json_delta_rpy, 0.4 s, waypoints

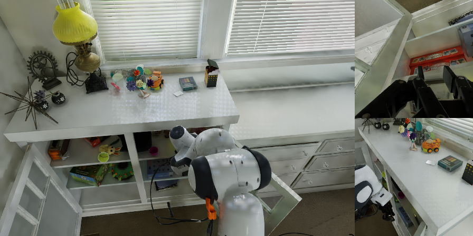R 607 -170 -252, 14 -31 -94, 66 74 -14, 33. Camera -16 192 793, 64 -29 -71, -41 -91 1

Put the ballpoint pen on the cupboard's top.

{"arm": {"position": {"x": 12.8, "y": -27.0, "z": -26.1}, "rotation": {"roll": -23.1, "pitch": -11.7, "yaw": -16.7}}}
